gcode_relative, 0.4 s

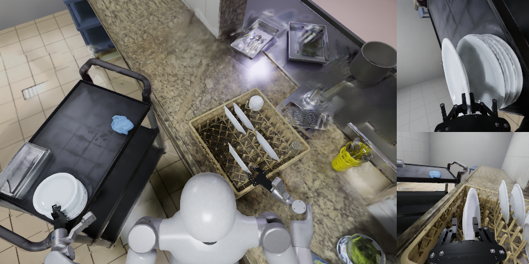R 292 -220 181, 68 73 -3, 72 -67 19, 29. L 132 665 166, 80 43 -43, -39 -19 -90, 6. Camera -91 37 1308, 47 -1 -88, -2 -100 0

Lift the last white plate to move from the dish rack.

T1 G91 G1 X10.4 Y4.1 Z-17.2 A-1.4 B1.7 C-0.4 S27.7
T2 G91 G1 X-3.7 Y-1.2 Z-16.5 A0.0 B0.0 C0.0 S0.0
